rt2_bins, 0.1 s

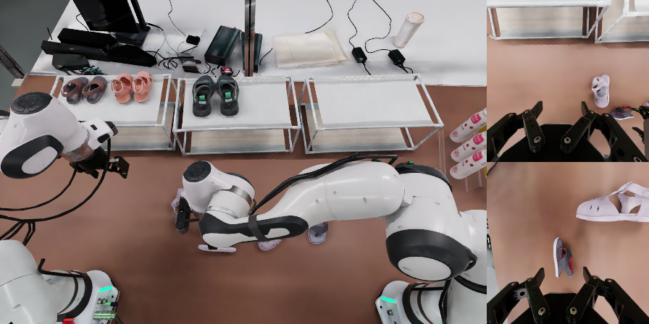R 192 108 101, -22 -3 -97, 97 6 -22, 85. L 334 438 251, 0 -1 -100, 3 -100 1, 83. Camera 6 6 1012, 46 2 -89, 3 -100 0

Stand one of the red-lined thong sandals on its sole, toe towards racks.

0 128 128 128 128 128 128 1 128 128 128 128 128 128 5
